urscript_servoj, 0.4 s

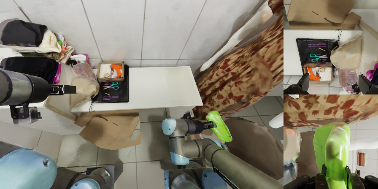R joints 90 -94 157 -159 -160 175, 249 -389 162, 3 -94 -34, 1 -34 94, 31. L joints 72 -126 113 -103 -82 -15, 374 329 411, 46 0 -89, 0 100 0, 87. Camera 144 48 798, 46 -6 -89, -6 -100 3
servoj([1.5684, -1.6445, 2.7481, -2.7750, -2.7883, 3.0491]) # right
rq_move(166) # right
servoj([1.2615, -2.2050, 1.9689, -1.8043, -1.4367, -0.2661]) # left
rq_move(2) # left

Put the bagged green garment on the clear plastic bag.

servoj([1.5667, -1.5650, 2.6635, -2.9120, -2.6965, 2.8741]) # right
rq_move(255) # right
rq_move(0) # left
